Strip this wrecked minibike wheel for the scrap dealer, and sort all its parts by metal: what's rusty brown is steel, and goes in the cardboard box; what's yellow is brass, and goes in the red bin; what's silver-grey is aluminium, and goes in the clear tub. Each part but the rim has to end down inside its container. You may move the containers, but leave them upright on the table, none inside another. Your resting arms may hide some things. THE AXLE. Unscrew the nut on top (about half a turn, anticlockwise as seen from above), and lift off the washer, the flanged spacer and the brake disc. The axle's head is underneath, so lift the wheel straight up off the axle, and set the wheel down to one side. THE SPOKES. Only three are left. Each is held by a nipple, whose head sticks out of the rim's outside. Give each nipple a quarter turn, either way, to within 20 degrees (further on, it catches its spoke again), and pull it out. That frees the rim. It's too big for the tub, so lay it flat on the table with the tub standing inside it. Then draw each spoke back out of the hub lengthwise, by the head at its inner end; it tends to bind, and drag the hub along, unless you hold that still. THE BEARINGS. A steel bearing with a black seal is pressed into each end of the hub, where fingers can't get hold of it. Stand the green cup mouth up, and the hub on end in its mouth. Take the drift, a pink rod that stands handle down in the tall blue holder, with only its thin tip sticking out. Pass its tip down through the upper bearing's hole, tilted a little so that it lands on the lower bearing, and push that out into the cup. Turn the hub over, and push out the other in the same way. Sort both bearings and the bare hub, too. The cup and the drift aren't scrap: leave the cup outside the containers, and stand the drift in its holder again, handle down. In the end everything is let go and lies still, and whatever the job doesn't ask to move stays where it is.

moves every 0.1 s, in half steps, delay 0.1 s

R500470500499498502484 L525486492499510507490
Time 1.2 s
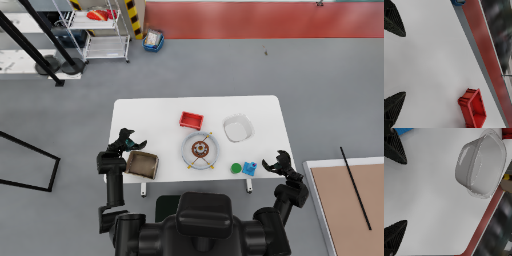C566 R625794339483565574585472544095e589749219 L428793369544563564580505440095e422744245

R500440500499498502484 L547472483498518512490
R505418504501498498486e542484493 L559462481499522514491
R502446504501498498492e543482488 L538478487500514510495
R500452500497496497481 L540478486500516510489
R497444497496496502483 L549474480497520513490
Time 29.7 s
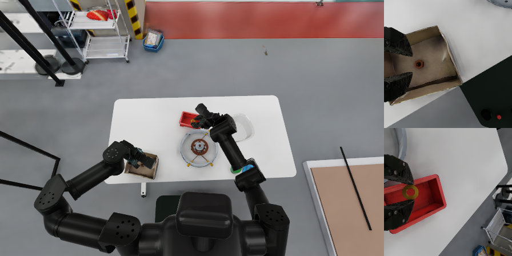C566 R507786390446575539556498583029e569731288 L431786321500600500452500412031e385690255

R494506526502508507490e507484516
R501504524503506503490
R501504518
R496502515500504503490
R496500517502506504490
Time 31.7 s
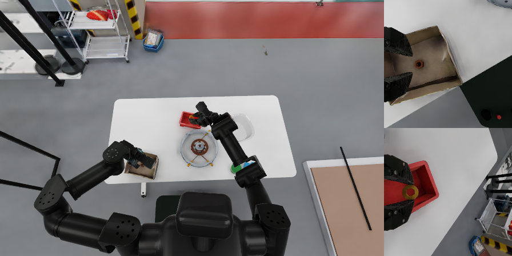C566 R505789398445570545563500578029e569727292 L431786321500600500452500412031e385690255

R497524500
R494518498
R496514499e505488509
R496514499e508486512
R506516502
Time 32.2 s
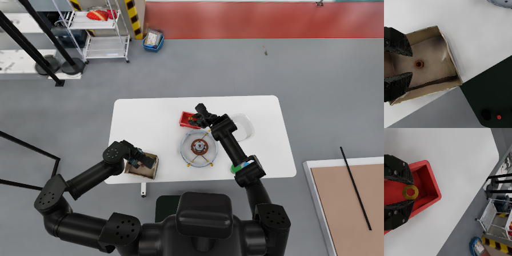C566 R504794398444570545563500578029e569726293 L431786321500600500452500412031e385690255

R502512501
R497508500498500499514
R494502501500500500509
R496498502500498500507
hold
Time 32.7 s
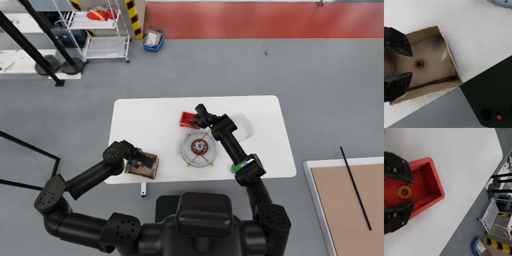C566 R504796398445571544563500578036e569725293 L431786321500600500452500412031e385690255

hold
hold
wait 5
R506470479500496497500
R511440460497494495500
R517448444498490493500
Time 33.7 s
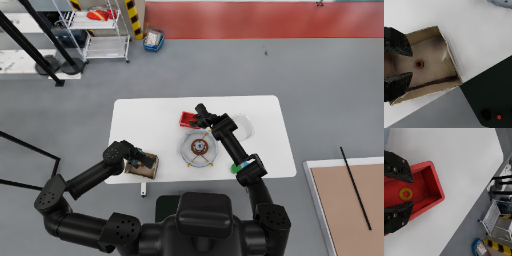C566 R505792395445572543561500579036e571726293 L431786321500600500452500412031e385690255

R518476433496486492500
R521498422493486489500
R516498448496490492500
R512494450495490493500e539496493
R520494437495488491500
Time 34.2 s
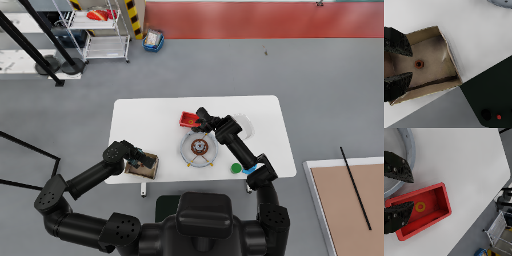C566 R509786381447577534553499585036e583728289 L431786321500600500452500412031e385690255

R525488430496486489500
R515492453498490493500
R514498450495492493500
R520496434493488489500
R521492429493486489500
